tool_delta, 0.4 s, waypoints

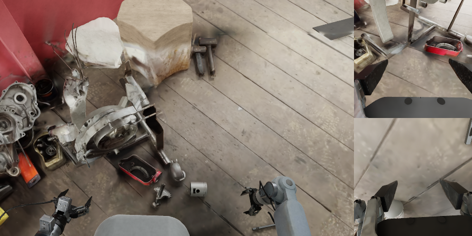R 328 1423 270, -30 95 0, 7 2 -100, 76. L -364 1271 282, 24 56 79, 96 -1 -28, 101. Camera 1500, 2 90 44, 100 -2 0

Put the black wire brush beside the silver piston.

R561542491497515495492
